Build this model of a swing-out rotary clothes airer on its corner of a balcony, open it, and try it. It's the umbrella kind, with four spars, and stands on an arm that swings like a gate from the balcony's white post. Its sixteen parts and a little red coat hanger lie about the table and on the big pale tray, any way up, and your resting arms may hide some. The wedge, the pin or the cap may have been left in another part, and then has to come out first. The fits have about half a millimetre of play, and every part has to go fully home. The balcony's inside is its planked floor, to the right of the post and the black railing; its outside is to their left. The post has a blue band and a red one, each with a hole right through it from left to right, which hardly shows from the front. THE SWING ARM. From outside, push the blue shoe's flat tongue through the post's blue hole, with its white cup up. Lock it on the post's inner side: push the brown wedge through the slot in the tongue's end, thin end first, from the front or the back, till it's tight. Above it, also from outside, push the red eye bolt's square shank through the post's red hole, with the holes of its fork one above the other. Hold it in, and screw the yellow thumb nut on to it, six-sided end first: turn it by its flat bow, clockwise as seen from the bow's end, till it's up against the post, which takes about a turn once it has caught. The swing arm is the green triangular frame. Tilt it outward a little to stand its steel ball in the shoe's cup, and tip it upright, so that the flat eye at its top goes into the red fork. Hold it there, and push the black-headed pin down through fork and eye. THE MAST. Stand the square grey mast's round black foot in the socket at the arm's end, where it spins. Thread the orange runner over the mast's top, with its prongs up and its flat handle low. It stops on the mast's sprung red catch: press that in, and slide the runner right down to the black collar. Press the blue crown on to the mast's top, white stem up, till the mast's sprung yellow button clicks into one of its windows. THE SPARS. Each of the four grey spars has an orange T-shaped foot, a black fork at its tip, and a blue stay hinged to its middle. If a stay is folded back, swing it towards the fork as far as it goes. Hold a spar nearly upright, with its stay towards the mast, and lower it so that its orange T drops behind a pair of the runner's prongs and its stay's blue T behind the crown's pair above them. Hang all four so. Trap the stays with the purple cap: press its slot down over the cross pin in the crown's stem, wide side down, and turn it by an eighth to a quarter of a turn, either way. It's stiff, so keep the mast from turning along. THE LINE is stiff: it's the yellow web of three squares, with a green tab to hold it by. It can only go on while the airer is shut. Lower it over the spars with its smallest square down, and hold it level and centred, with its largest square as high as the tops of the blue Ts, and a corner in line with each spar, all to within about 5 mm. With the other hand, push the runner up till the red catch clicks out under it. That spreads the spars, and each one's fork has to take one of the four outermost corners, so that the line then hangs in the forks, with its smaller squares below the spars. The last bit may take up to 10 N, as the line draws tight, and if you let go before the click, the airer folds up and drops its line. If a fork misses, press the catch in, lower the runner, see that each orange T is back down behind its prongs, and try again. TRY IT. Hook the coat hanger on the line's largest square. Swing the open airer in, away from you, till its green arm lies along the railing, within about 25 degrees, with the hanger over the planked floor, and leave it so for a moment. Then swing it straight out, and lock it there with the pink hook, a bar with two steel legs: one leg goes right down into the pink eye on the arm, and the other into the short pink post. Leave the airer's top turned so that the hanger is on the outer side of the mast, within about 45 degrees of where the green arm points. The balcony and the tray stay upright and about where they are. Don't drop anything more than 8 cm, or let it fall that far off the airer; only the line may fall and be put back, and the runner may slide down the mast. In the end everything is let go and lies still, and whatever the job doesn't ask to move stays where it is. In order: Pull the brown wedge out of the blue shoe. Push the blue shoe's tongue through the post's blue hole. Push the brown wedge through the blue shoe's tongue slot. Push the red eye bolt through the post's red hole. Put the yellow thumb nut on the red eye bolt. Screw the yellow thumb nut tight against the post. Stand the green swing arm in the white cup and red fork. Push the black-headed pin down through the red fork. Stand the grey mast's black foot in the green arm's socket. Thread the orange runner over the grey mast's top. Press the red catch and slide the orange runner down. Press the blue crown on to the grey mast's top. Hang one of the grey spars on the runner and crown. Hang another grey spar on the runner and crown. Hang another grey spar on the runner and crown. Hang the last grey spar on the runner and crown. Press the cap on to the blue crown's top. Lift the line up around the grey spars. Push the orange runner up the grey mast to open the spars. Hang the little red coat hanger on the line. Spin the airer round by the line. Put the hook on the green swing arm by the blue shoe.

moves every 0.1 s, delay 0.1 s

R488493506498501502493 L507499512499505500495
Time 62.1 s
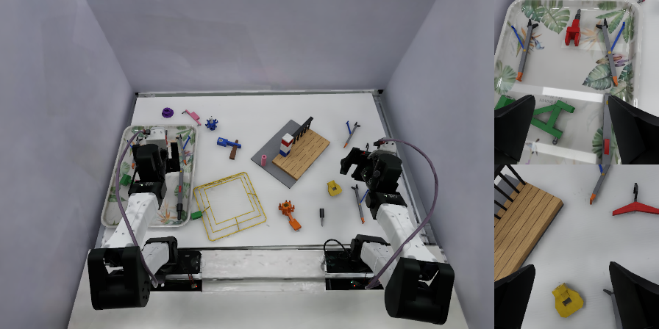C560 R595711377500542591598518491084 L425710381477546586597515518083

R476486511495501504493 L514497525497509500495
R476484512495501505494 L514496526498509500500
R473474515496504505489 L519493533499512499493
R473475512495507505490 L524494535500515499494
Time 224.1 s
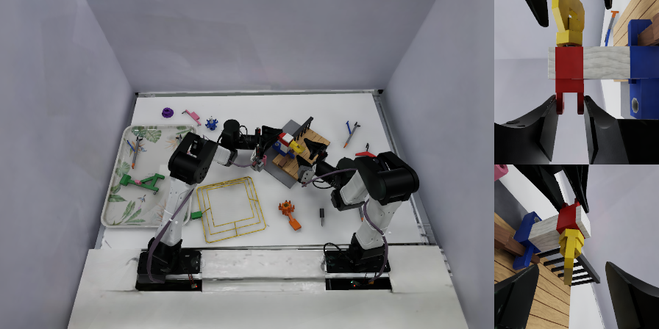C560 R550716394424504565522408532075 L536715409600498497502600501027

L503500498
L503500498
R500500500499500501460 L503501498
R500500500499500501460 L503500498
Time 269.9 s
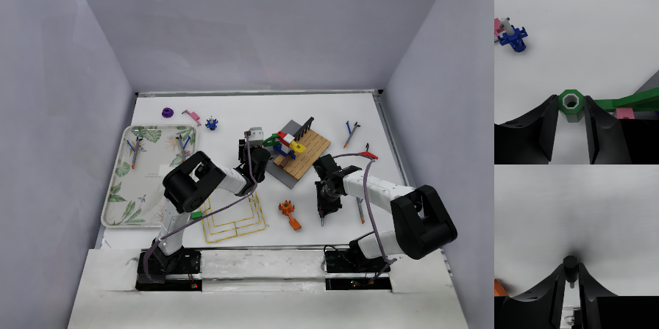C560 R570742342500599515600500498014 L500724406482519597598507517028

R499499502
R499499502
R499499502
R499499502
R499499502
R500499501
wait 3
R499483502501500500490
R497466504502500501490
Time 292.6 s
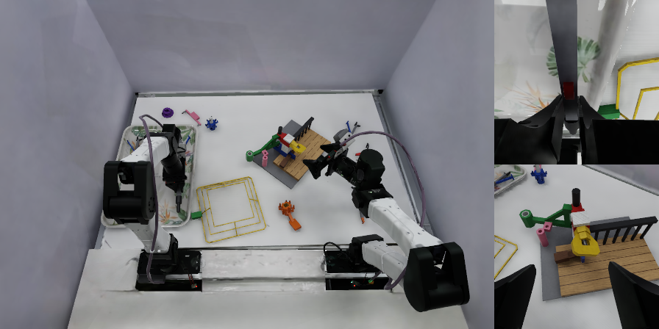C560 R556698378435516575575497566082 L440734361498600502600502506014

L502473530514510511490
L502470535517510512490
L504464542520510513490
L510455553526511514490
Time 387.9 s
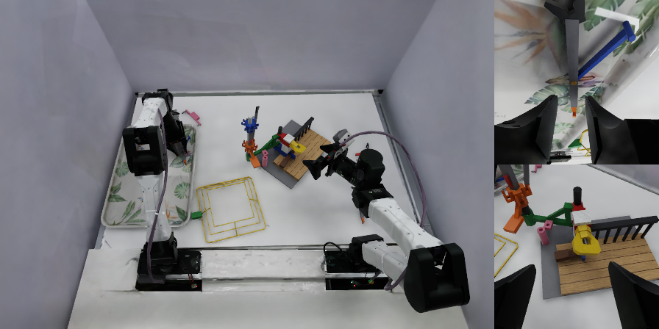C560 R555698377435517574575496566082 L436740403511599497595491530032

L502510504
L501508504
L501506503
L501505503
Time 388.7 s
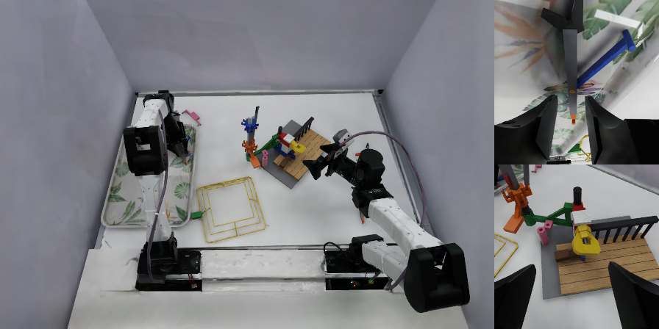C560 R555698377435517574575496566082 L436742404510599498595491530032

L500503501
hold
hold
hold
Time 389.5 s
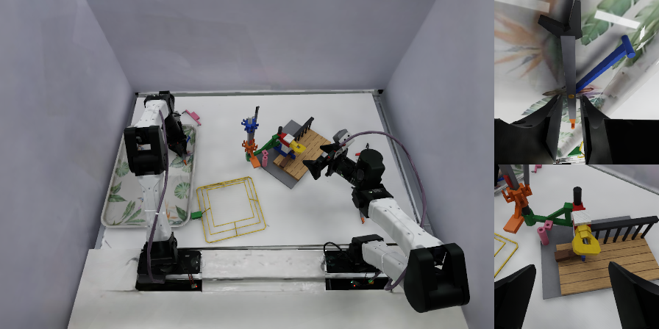C560 R555698377435517574575496566082 L436743404510599498595491530014

L500499500500500500492
L500499500500500500492
L500499500500500500492
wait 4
L500483501
L500468502502500500492
L507454501508501499492
L514448497514501498492
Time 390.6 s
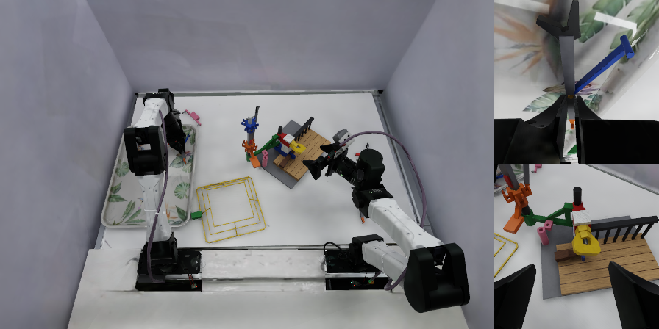C560 R555698377435517574575496566082 L436740405510599500595490530009

L523445493520502497492
L529442499529503496492
L532446509534504494492
L533454514536504493492
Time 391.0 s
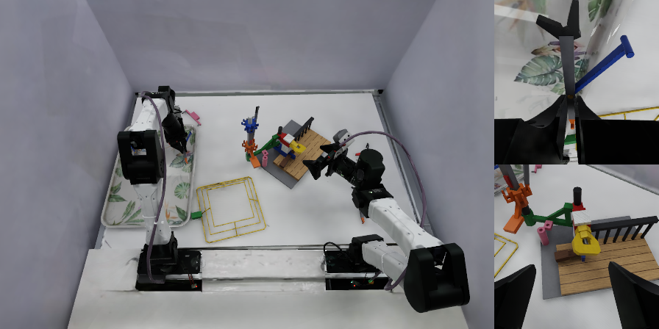C560 R555698377435517574575496566082 L441729399511599511596487526009

L533460518535504493492
L533463518535503493492
L533459518536504492492
L533455518537504492492
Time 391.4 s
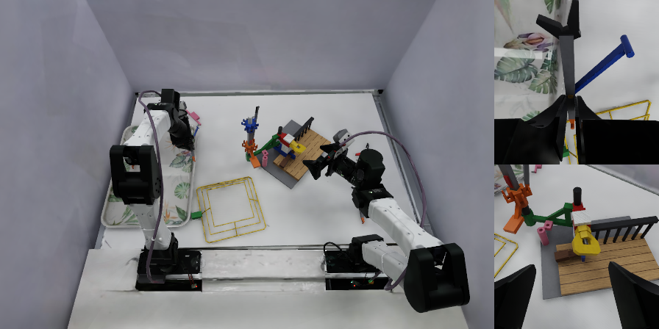C560 R555698377435517574575496566082 L450722398515593534596478518009

L533452519538504492492
L534450519538504492492
L534450518538504492492
L533450517538503492492
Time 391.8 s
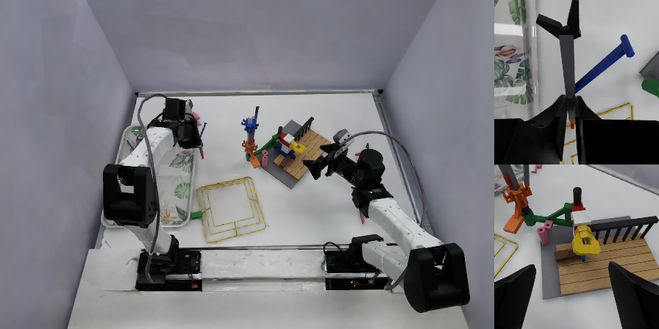C560 R555698377435517574575496566082 L460715398521580556595471506009

L531448516539503492492
L530446516539502492492
L529444516539502493492
L529442516539502492492
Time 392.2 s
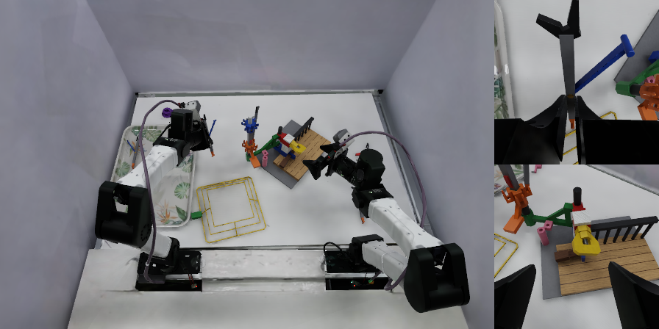C560 R555698377435517574575496566082 L469709398528562574594466493009

L529444515539502493492
L529446513538501492492
L529444512538501492492
L528441511539501492492
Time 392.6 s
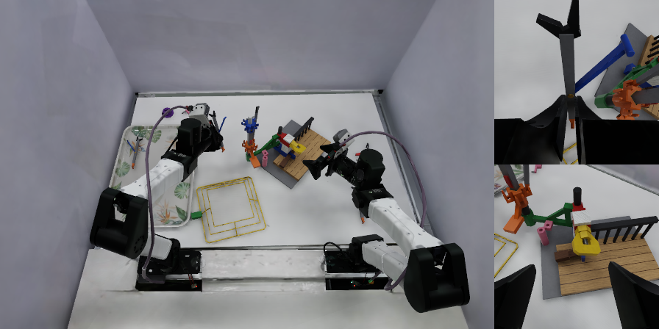C560 R555698377435517574575496566082 L479703399533541585592466480009

L526442508538501492492
L524447506534500493492
L521454504530500494492
L516465503523499495492
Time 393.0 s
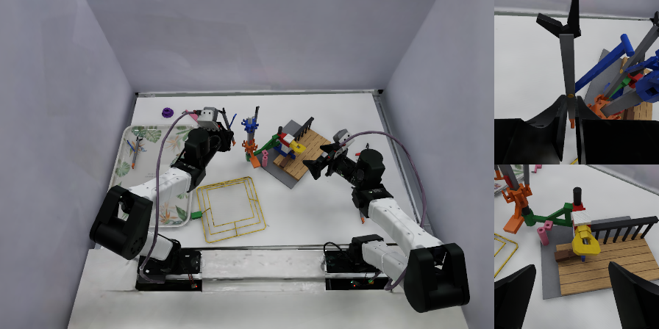C560 R555698377435517574575496566082 L489695400538518591589468469009

L511473502517498496492
L507478501513498496492
L506481500511498497492
L505485499510498497492
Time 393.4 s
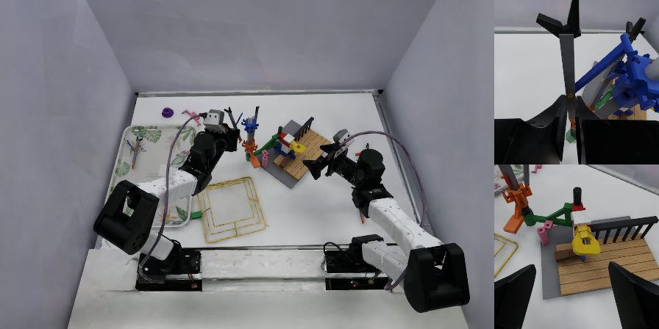C560 R555698377435517574575496566082 L493693400538509592589469466009

L505487499509499498492
L506488499508499498492
L504486500508499498492
L502485500508499498492
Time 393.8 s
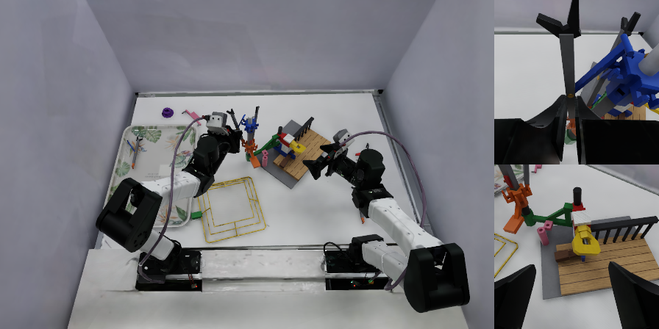C560 R555698377435517574575496566082 L495694399538508592589469466009

L500484500508499498492
L499484500508499498492
L499484500507500498492
L500484500507500498492
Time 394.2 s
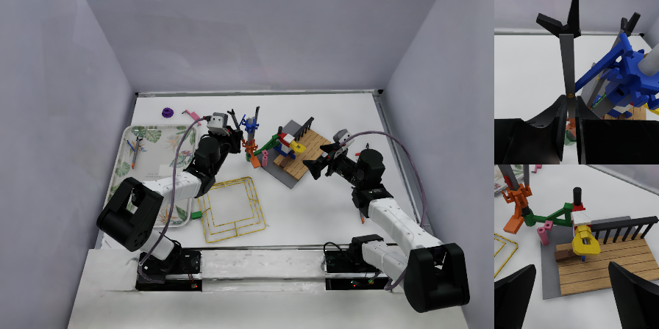C560 R555698377435517574575496566082 L495694399537507593589470467009

L500485500507500498492
L500486500506500498492
L500490500504500498492
L500493500
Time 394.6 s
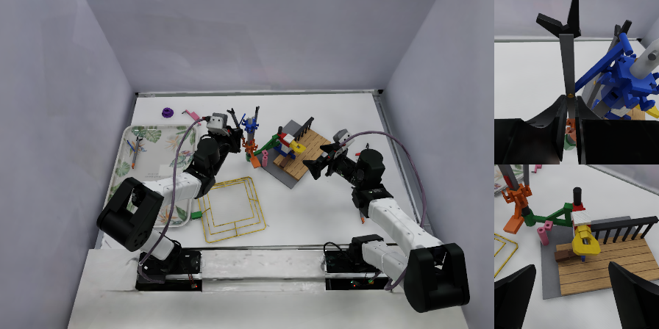C560 R555698377435517574575496566082 L496691399537502593589470465009

L500496500
hold
hold
hold
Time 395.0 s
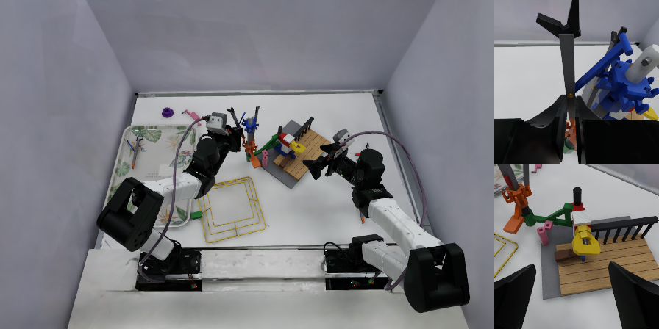C560 R555698377435517574575496566082 L496690399537500593589470465009

L499502499500501499492
L499504498500502499492
L501506498
L502506498
L503503500
L503504500
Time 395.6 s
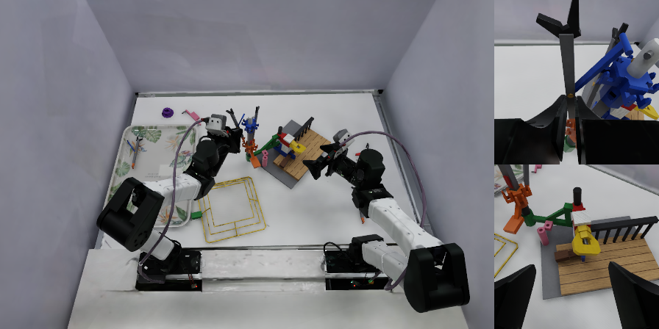C560 R555698377435517574575496566082 L495691399537500593589470465009

L503505500
L503506500
L503507500
L503507500
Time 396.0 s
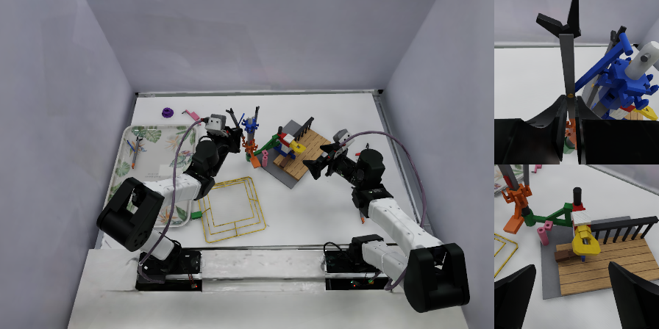C560 R555698377435517574575496566082 L495690399537499593588470464009

L503507500
L502506500
L502503499
hold
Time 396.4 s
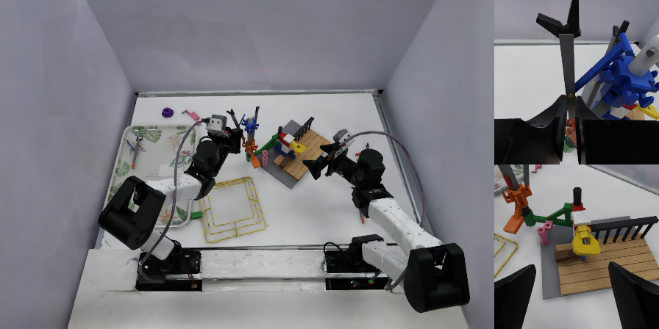C560 R555698377435517574575496566082 L496692399537500593589470464009

hold
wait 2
L500502500
L501505500
L500507500
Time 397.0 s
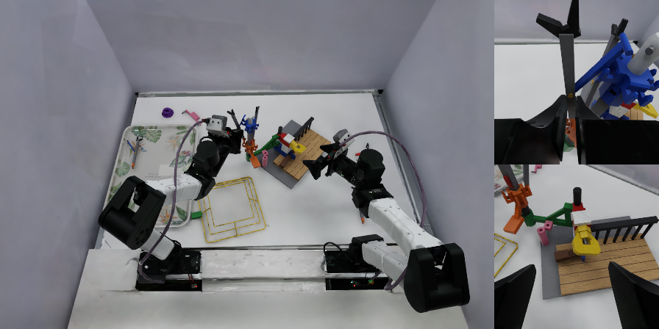C560 R555698377435516574575496566082 L496692399538500592588470464009

L500508500
L500507501
L500505501
L500505501
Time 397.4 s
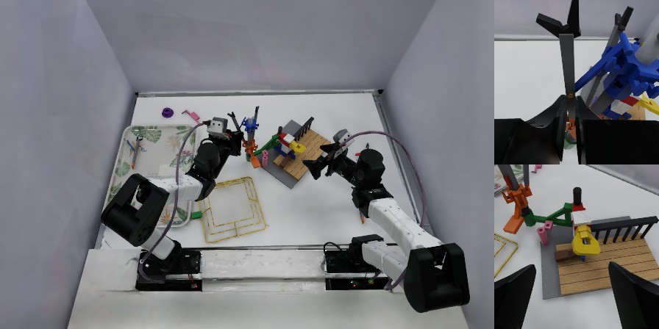C560 R555698377435516574575496566082 L496695399538501592588470464009

L500506501
L500506501
L500508500
L499507500
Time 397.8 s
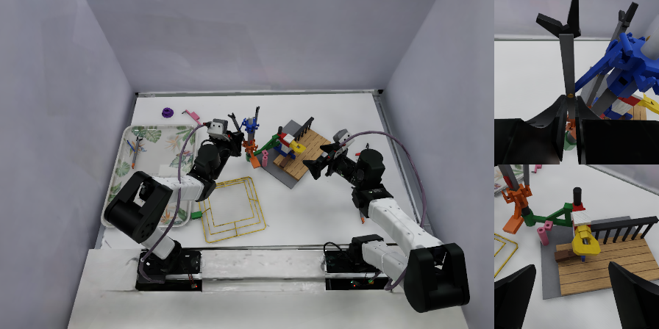C560 R555698377435516574575496566082 L496696399538500592588470464009

L499503500
hold
hold
hold
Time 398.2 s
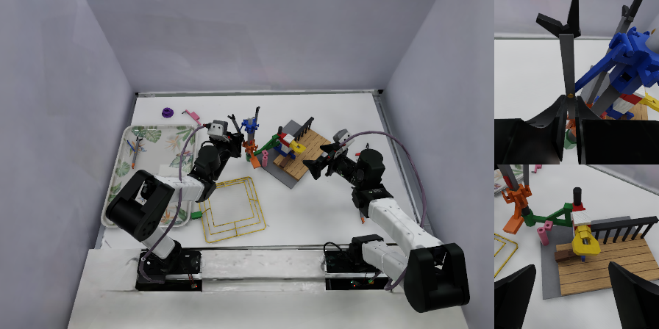C560 R555698377435516574575496566082 L496697399538500592588470464009

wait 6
L500501500500500501514
L500502500500500501511
L500502500500500501510
hold
hold
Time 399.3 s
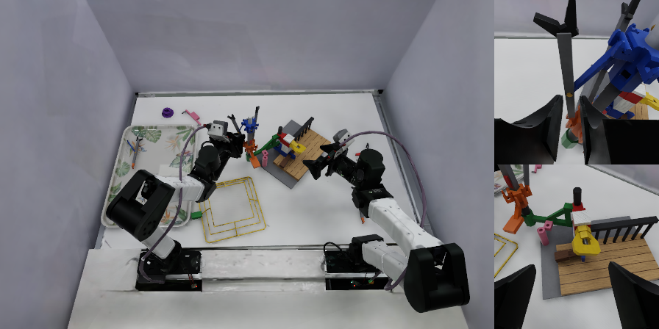C560 R555698377435516574575496566082 L496698399538500592588470464019

hold
L494493489501500499500
L488486477502500498500
L480482467
L475474464502500498500
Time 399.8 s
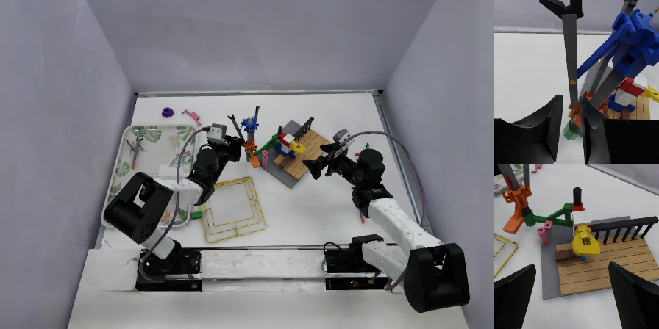C560 R555698377435516574575496566082 L494699395538501592588470464019

L478480472
L471498487492498504500
L464515501484497508500
L464524506481497509500
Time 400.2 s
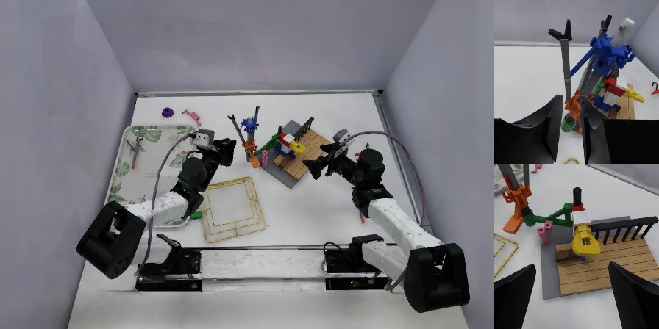C560 R555698377435516574575496566082 L488689387538495592587469462019

L468523507481498509500
L476518504483501507500
L476517504483501507500
L473515504484500507500
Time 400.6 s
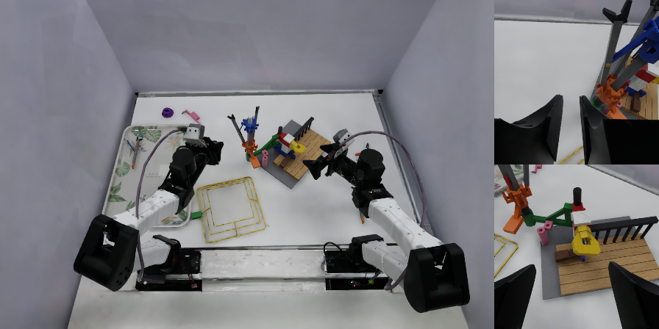C560 R555698377435516574575496566082 L477696389534514593591471471019

L473513504484500507500
L473512503485501507500
L472513503485500507500
L472515503484500507500
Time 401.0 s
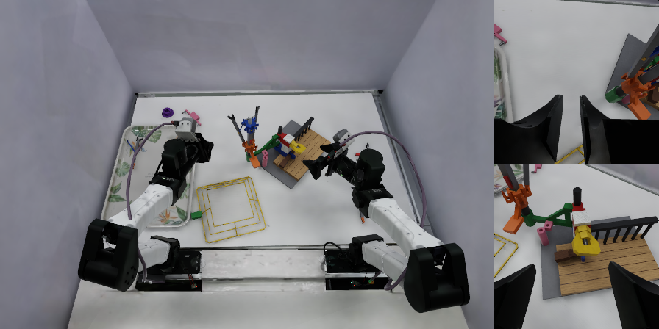C560 R555698377435516574575496566082 L468700391531528591593472477019

L468518503482500508500
L462519504480500509500
L463517502481500509500
L462518501480501509500
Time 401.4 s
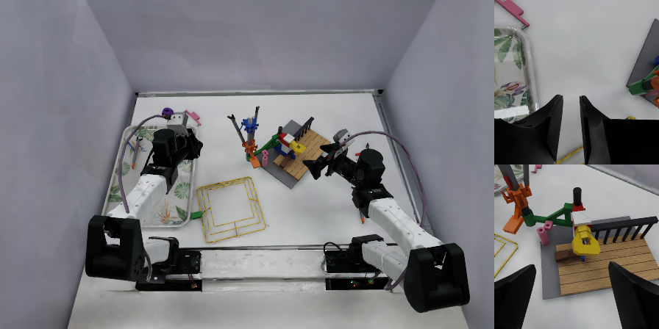C560 R555698377435516574575496566082 L457705393526543586595475484019

L462519499479501509500
L464517499480501508500
L462517498480500508500
L461517497479500508500
